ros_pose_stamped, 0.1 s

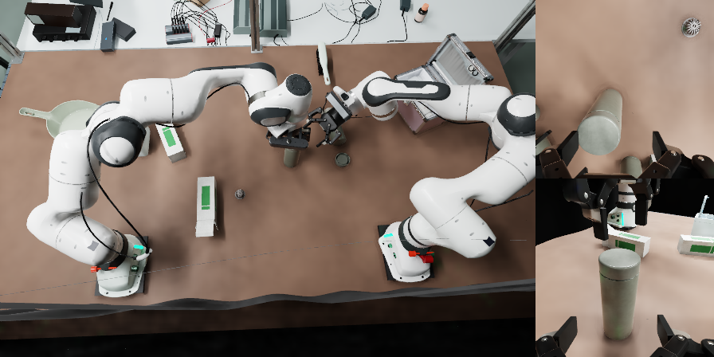R 397 -193 127, -43 79 -44, 86 50 7, 90. L 347 -98 196, 7 1 -100, 18 98 2, 86. Camera -217 7 1226, 38 -2 -93, -5 -100 1
right_pose: {position: {x: 0.3973, y: -0.1926, z: 0.1274}, orientation: {x: -0.406, y: -0.744, z: -0.289, w: 0.445}}
right_gripper: {position: 0.0900}
left_pose: {position: {x: 0.3469, y: -0.0981, z: 0.1964}, orientation: {x: 0.089, y: 0.995, z: 0.009, w: 0.034}}
left_gripper: {position: 0.0861}

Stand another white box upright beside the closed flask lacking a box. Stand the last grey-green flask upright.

right_pose: {position: {x: 0.4183, y: -0.1977, z: 0.1185}, orientation: {x: -0.353, y: -0.807, z: -0.255, w: 0.399}}
left_pose: {position: {x: 0.3214, y: -0.0547, z: 0.1939}, orientation: {x: 0.063, y: 0.996, z: 0.008, w: 0.066}}
left_gripper: {position: 0.0859}
